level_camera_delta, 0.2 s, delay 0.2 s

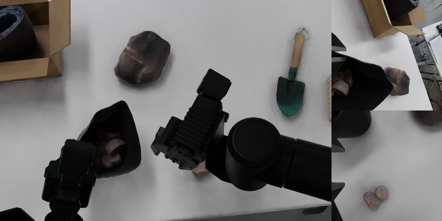R 12 903 208, -18 98 1, 87 17 -47, 46. L -169 878 212, -4 65 76, 96 23 -15, 9. Camera 1031, 0 95 31, 100 0 0

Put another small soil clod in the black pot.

R534531502502473488501 L500500500500500500491
